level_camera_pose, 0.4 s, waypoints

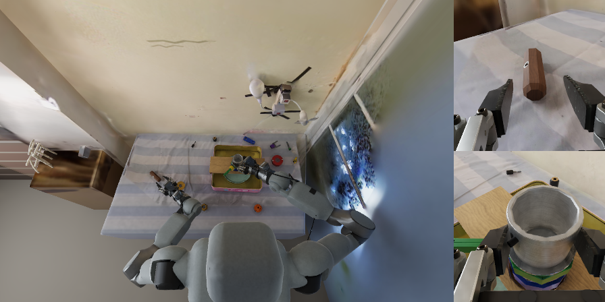R 43 1142 487, -61 53 59, 70 0 72, 56. L -415 1257 410, -73 33 60, 64 0 77, 48. Camera 1293, -1 90 43, 100 1 0
R511785372439553559570500572056 L396814353427533560564500577048

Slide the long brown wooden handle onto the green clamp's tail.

R511786371439553559570500572041 L386820359428534560565501576048
